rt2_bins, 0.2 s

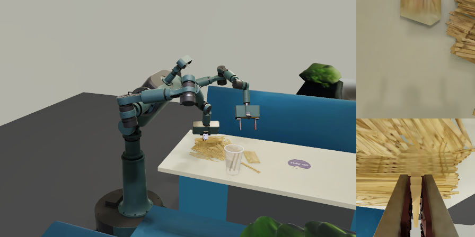R 534 20 94, -15 49 -86, -95 -31 -1, 4. L 772 196 124, 16 -46 -87, -94 -34 0, 86. Base. Camera 931 -1699 865, -29 89 -34, 95 31 0

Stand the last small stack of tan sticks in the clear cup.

0 148 110 161 97 112 135 255 128 128 128 128 128 128 0 128 128 128
